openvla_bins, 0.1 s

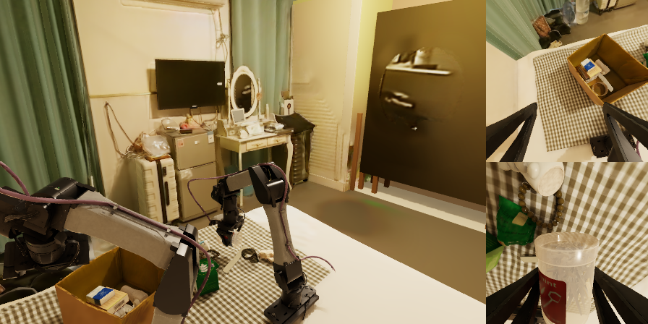R -50 317 1207, 1 95 32, 47 -28 84, 61. L -414 218 634, -40 56 73, 86 -3 50, 89. Camera 772, 0 -95 -32

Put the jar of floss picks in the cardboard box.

120 121 116 129 129 128 160 128 128 128 128 128 128 255
